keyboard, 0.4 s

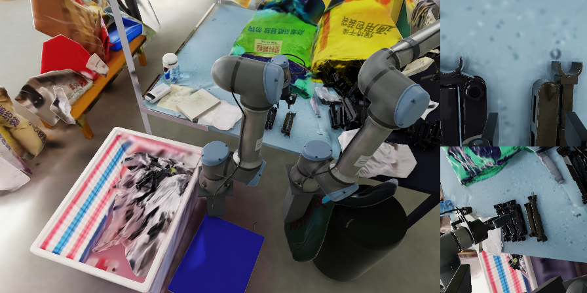R 774 755 980, -65 66 37, 52 74 -42, 88. L 330 1118 1144, 23 97 9, 94 -19 -29, 50. Camera 1968, 0 79 62, 100 0 0

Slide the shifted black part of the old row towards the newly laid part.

L> a10 r1 w10 k2 j4 x5
